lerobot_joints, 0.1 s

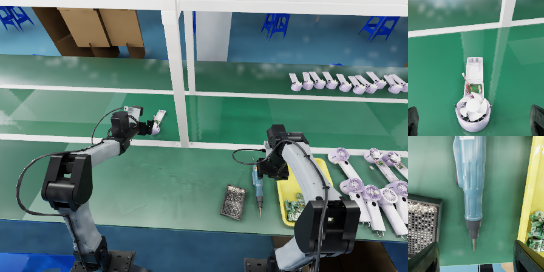R joints 3 95 83 -76 0 6, 302 -293 141, 3 0 -100, -5 -100 0, 61. L joints -2 114 74 17 8 3, 573 270 150, 91 -16 -39, -17 -99 0, 94. Camera -57 -54 832, 63 2 -78, 5 -100 1
{"right_j1.pos": 3.4, "right_j2.pos": 95.2, "right_j3.pos": 83.1, "right_j4.pos": -76.4, "right_j5.pos": -0.1, "right_j6.pos": 6.1, "right_grip.pos": 62, "left_j1.pos": -1.9, "left_j2.pos": 113.5, "left_j3.pos": 73.8, "left_j4.pos": 16.7, "left_j5.pos": 7.5, "left_j6.pos": 3.0, "left_grip.pos": 96}

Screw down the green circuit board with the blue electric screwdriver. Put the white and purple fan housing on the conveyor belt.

{"right_j1.pos": 3.4, "right_j2.pos": 95.9, "right_j3.pos": 83.5, "right_j4.pos": -78.3, "right_j5.pos": -0.3, "right_j6.pos": 6.1, "right_grip.pos": 63, "left_j1.pos": -1.6, "left_j2.pos": 111.8, "left_j3.pos": 72.1, "left_j4.pos": 14.2, "left_j5.pos": 8.1, "left_j6.pos": 3.6, "left_grip.pos": 97}
